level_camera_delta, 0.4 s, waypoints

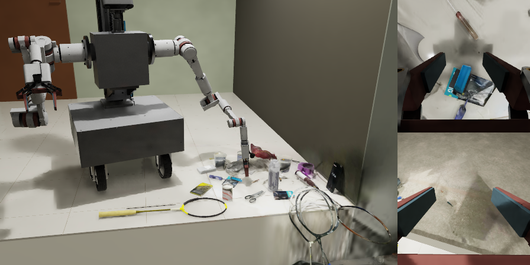R -527 332 1127, 30 64 -71, -92 -1 -39, 78. L 280 920 1841, 11 99 -1, -6 -1 -100, 56. Base. Camera 977, 0 34 94, 100 0 0

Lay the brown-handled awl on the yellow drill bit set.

R500500500500500500500 L542501498498442504501 B500500500
